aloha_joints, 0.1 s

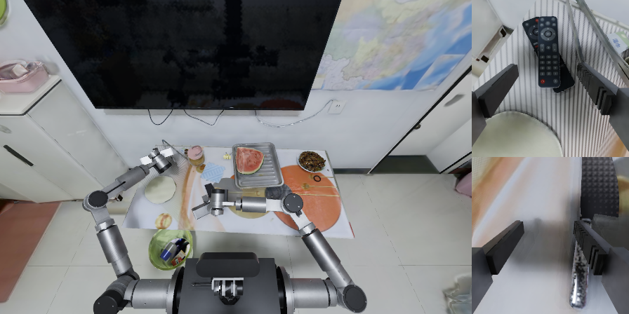R joints 15 120 -6 -57 78 67 64, 410 149 52, 49 30 -82, 48 -88 -4, 47. L joints -38 67 48 -75 -95 59 -74, 675 438 117, 55 29 -79, 46 -89 0, 56. Camera -46 -18 1027, 63 0 -78, 0 -100 0
[-0.656, 1.173, 0.841, -1.301, -1.658, 1.021, -1.293, 0.61, 0.265, 2.086, -0.096, -0.995, 1.358, 1.169, 1.125, 0.51]

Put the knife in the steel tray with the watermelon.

[-0.656, 1.173, 0.841, -1.301, -1.658, 1.021, -1.293, 0.61, 0.244, 2.078, -0.114, -0.945, 1.373, 1.213, 1.126, 0.49]
